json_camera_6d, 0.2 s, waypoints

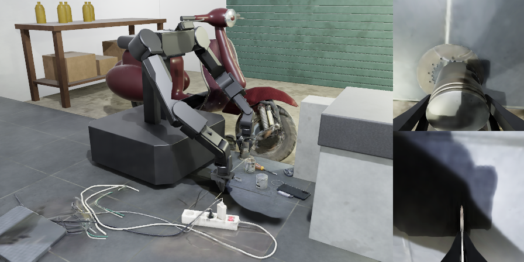R 126 287 1720, 0 94 34, 90 15 -42, 2. L 290 110 2110, -2 94 34, -90 -17 40, 57. Base. Camera 879, 0 -94 -34
{"right": {"position": [0.126, 0.287, 1.720], "rotation": [0.442, -0.308, 0.843, 0.897, 0.150, -0.415], "gripper": 0.002}, "left": {"position": [0.290, 0.110, 2.110], "rotation": [-0.435, 0.299, -0.850, -0.900, -0.168, 0.402], "gripper": 0.057}, "base": [0.000, 0.000, 0.000]}

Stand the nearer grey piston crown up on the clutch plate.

{"right": {"position": [0.126, 0.288, 1.720], "rotation": [0.441, -0.309, 0.842, 0.897, 0.149, -0.415], "gripper": 0.000}, "left": {"position": [0.294, 0.112, 2.108], "rotation": [-0.434, 0.298, -0.850, -0.901, -0.158, 0.405], "gripper": 0.042}, "base": [0.000, 0.000, 0.000]}
